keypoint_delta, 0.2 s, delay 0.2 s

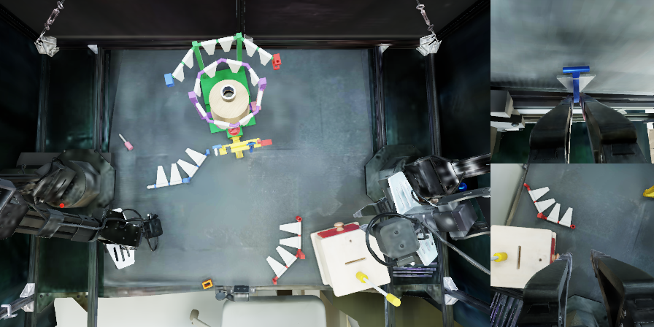R 242 557 -62, -49 85 -18, -35 -1 94, 19. L -381 836 -146, -58 80 -17, 28 0 -96, 5. Camera 857, 2 100 9, 100 -2 0

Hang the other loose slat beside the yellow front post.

R500500500502500496498500504 L512456509518515514520514504
